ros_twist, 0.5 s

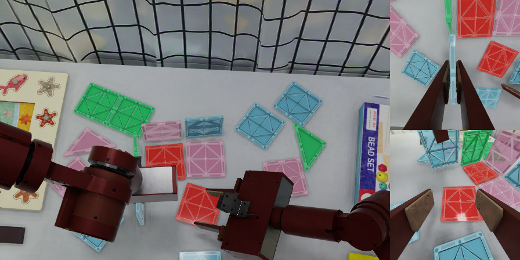R 386 -45 50, 22 77 -60, 96 -27 1, 55. L 393 79 81, 14 1 -99, 11 -99 0, 6. Camera 149 -34 917, 41 2 -91, 6 -100 0

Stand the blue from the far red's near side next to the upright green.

right_twist: {linear: {x: 0.003, y: -0.005, z: -0.003}, angular: {x: -0.02, y: 0.01, z: 0.01}}
right_gripper: {position: 0.055}
left_twist: {linear: {x: 0.004, y: 0.004, z: 0.000}, angular: {x: 0.00, y: 0.00, z: 0.05}}
left_gripper: {position: 0.000}
